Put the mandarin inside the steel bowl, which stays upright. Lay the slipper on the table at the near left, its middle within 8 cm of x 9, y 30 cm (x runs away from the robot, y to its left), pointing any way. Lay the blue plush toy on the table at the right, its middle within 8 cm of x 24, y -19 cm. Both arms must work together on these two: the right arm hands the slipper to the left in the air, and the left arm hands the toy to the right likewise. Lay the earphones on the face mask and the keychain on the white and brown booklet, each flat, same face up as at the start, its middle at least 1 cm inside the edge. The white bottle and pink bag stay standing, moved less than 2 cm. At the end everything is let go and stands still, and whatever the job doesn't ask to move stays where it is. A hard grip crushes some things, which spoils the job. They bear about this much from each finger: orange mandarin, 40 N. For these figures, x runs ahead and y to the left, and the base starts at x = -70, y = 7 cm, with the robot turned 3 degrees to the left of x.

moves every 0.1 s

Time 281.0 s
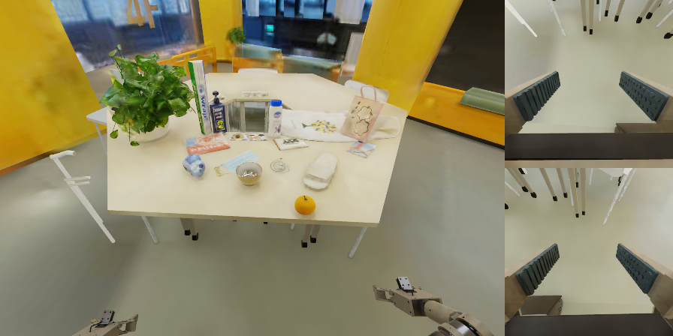C540 R614696328503581559600495502076e623637217 L394716311498582557600502502076e391637202 E500540

R502499500e502500500
R508498501501500499500e506499499
R517496502502500498500e513498498
R525494503502500498500e519496497
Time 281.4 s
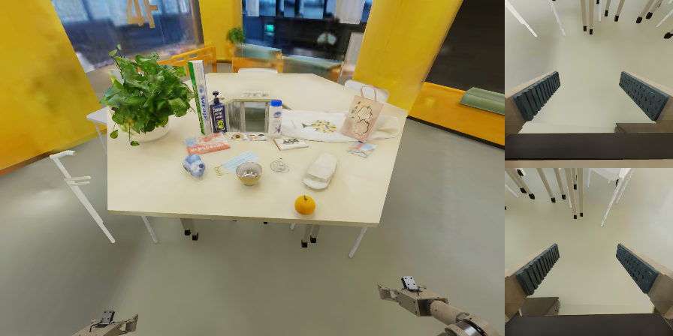C540 R620694328504580560600494502076e627636216 L394717311498582557600502502076e391637202 E500540

R532490503503500497500e525494496
R539486503504500496500e531491494
R543484503504500495500e535488493
R546480503505500495500e538484493
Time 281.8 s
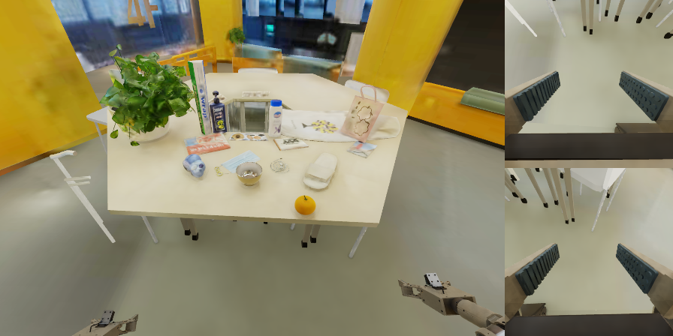C540 R637688330508575565599488502076e641631214 L394717311498582557600502502076e391637202 E500540

R549474502505499494500e542479491
R549471501505498493500e543475491
R548466501505497494500e544469490
R547462500504496493500e544463491
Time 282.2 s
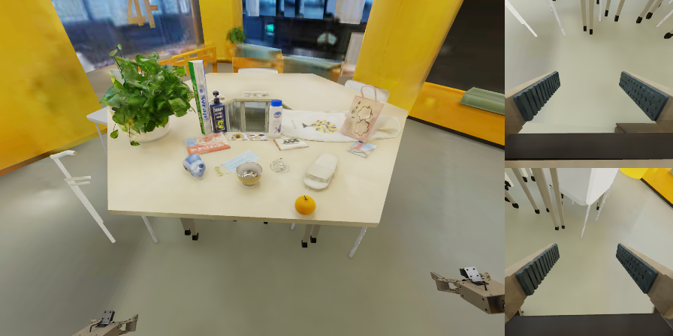C540 R657674331512569571598478504076e660619210 L394717311498582557600502502076e391637202 E500540

R544458500504496492500e542458491
R540455498504495493500e541451490
R534453497503494493500e538446491
R529451496502493493500e533441493
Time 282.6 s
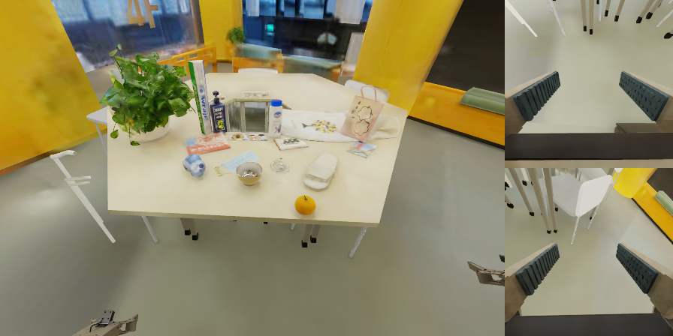C540 R673653330512563576594468511076e677597207 L394716311498582557600502502076e391637202 E500540

R523450496501493493500e528437494
R517451495500493493500e522434496
R511453494499492493500e516431497
R505456493498492493500e509430499
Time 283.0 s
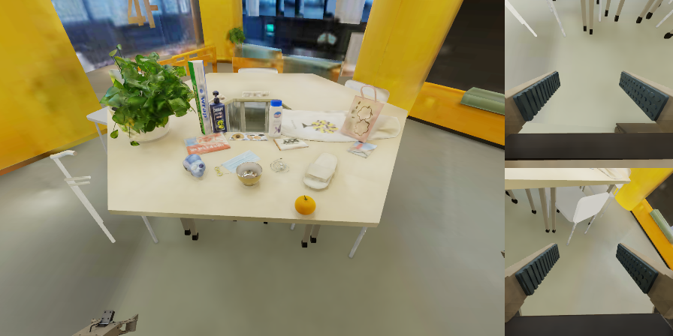C540 R678633328509562578589460522076e685568205 L394716311498582557600502502076e391637202 E500540

R500458492497493494500e502430501
R495462491496493494500e496431503
R495463492497494494500e490436503
R488473490495494496500e485439506
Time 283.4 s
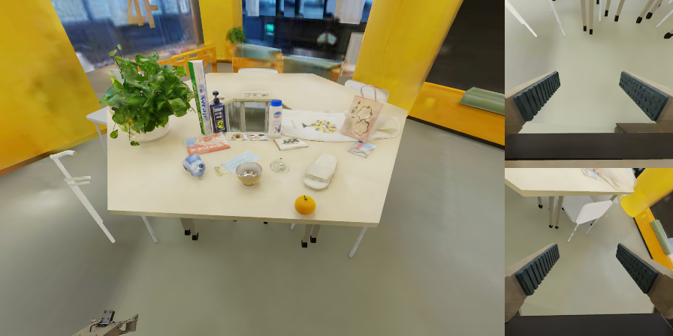C540 R675617325506566575583455533076e683539206 L394716311498582557600502502076e391637202 E500540

R488472490495495495500e479441507
R487476489494495495500e475445508
R486480490494496495500e473450509
R485483490495497496500e471456509
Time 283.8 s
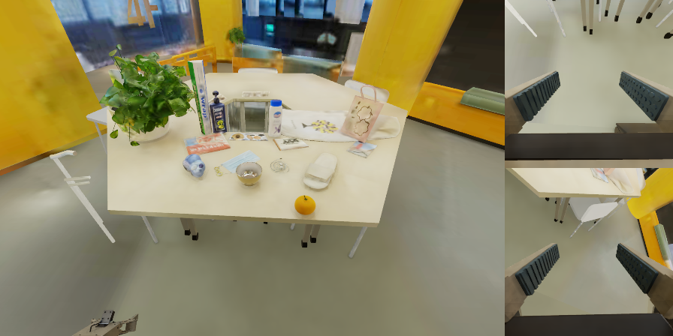C540 R669607320506572570577453543076e672517210 L394716311498582557600502502076e391637202 E500540

R486486490495497496500e470461509
R488488491495498496500e471467509
R488491492495499497500e474473508
R489493492496499498500e476478507
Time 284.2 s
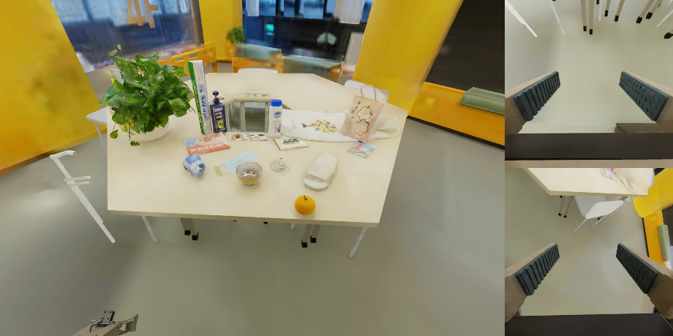C540 R663602316507576564574453548076e660503213 L394716311498582557600502502076e391637202 E500540

R491495494497498498500e480484505
R494496495497499498500e483487505
R496497496e488491503
R498499498e494496501
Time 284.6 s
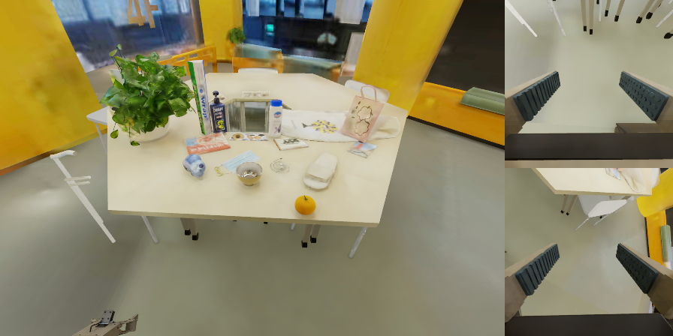C540 R660601314508578562572453550076e653498214 L394716311498582557600502502076e391637202 E500540

R499499499e498498501
hold
hold
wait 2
L499499501e498500500
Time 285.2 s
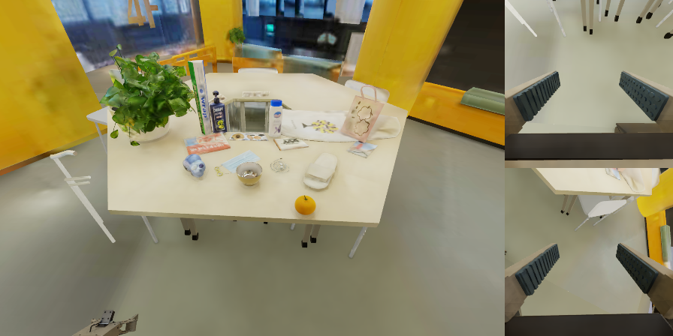C540 R660601314508578562572453550076e653498214 L394716311498582557600502502076e391637202 E500540

L496498503502501500500e493499500
L492495507503503501500e486498500
L487493509504504502500e479496501
L485489513506505502500e473494501
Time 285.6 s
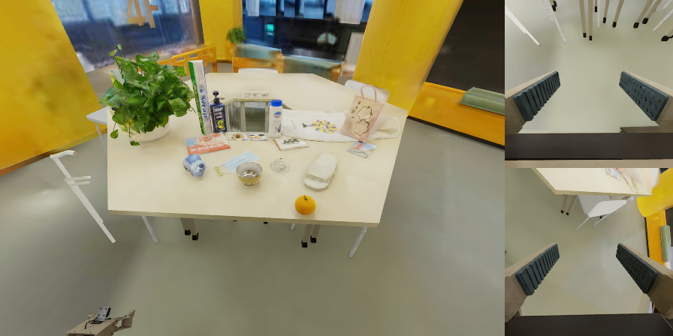C540 R660601314508578562572453550076e653498214 L390714315499578562600503497076e384636202 E500540

L483487514507507502500e467492502
L482483515507509501500e462489503
L481480516507510501500e458485505
L481477517508511502500e456481508
